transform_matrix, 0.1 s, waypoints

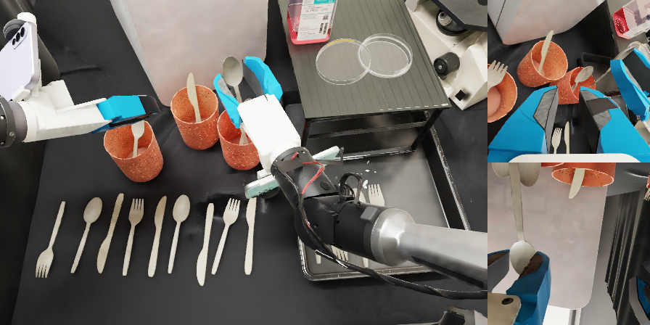R 422 -6 228, 91 37 -17, -38 93 -2, 30. L 363 132 225, 50 -59 -64, -13 -78 61, 23. Camera 3 -7 715, 46 -1 -89, -7 -100 -3
right matrix: -0.152 -0.377 0.914 0.422 -0.083 0.926 0.368 -0.006 -0.985 -0.020 -0.172 0.228; gripper: 0.030
left matrix: 0.856 -0.132 0.499 0.363 0.221 -0.780 -0.586 0.132 0.467 0.612 -0.639 0.225; gripper: 0.023

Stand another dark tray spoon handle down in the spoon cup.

right matrix: -0.159 -0.386 0.909 0.413 -0.077 0.923 0.378 -0.009 -0.984 -0.010 -0.176 0.141; gripper: 0.024
left matrix: 0.861 -0.139 0.490 0.363 0.212 -0.777 -0.593 0.131 0.463 0.614 -0.639 0.225
